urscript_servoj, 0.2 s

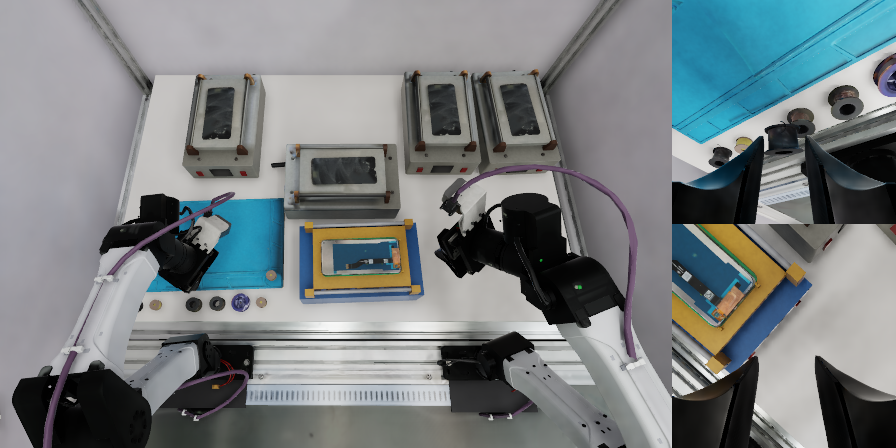R joints 20 53 54 -49 -17 -18, 214 -185 194, 50 49 -71, 70 -71 0, 45. L joints 6 71 45 -61 1 40, 168 343 72, 8 -3 -100, -55 -84 -2, 30. Camera 20 24 844, 34 0 -94, 0 -100 0
servoj([0.3457, 0.9237, 0.9408, -0.8529, -0.2906, -0.3120]) # right
rq_move(120) # right
servoj([0.1106, 1.2379, 0.7911, -1.0573, 0.0259, 0.6906]) # left
rq_move(164) # left

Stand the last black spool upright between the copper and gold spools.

rq_move(117) # right
servoj([0.0919, 1.2861, 0.8066, -1.1598, -0.0979, 0.8612]) # left
rq_move(255) # left
